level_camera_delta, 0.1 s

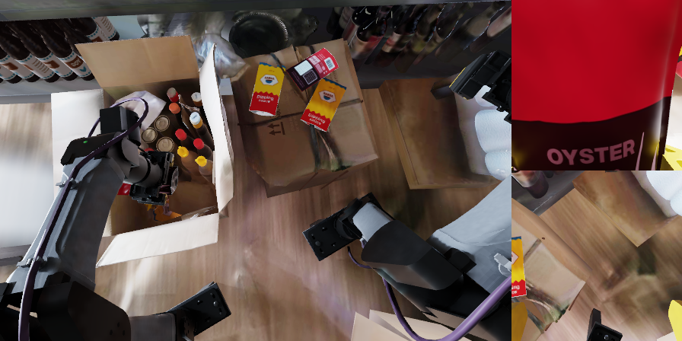R 379 386 201, 26 89 38, 81 1 -58, 93. L -230 618 118, 6 100 2, 11 -3 99, 66. Camera 1026, -1 97 23, 100 1 0

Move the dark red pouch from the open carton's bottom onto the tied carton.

R500500500 L543448506501538500495
